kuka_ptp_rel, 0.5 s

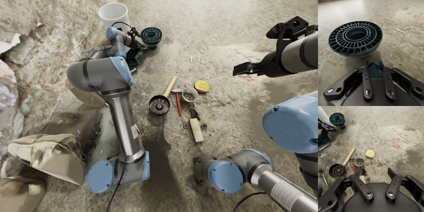R joints -72 -54 -113 -77 81 15, 376 -323 401, 45 -3 -89, -2 -100 2, 88. L joints -78 -145 -63 -40 48 58, 905 136 72, 41 -60 -69, -83 -56 0, 38. Camera 77 14 769, 40 0 -92, 0 -100 0

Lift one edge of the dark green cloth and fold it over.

L: PTP_REL {A1 5.25, A2 7.99, A3 -4.48, A4 -11.40, A5 -7.75, A6 12.77}
L: GRIP(0.4)
